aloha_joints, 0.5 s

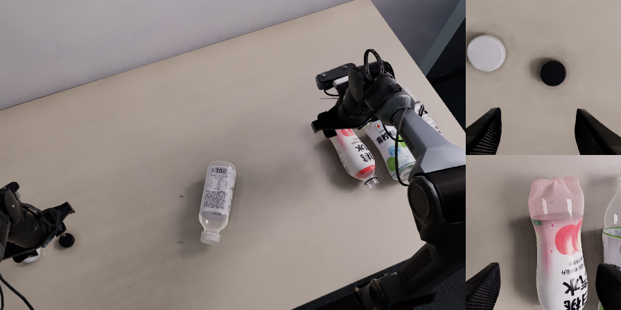R joints -10 100 -70 -6 57 -3, 347 -374 123, 14 -11 -98, -5 -99 10, 74. L joints -4 104 -67 -1 56 -19, 339 284 95, 6 0 -100, 29 -96 2, 54. Camera 1 18 945, 40 -16 -90, -36 -93 0
[-0.064, 1.822, -1.164, -0.024, 0.978, -0.329, 0.55, -0.168, 1.743, -1.228, -0.104, 0.999, -0.059, 0.75]

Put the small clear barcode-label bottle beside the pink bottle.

[0.043, 1.441, -0.832, -0.012, 0.789, -0.080, 0.56, 0.306, 1.650, -1.198, -0.081, 1.090, 0.632, 0.76]
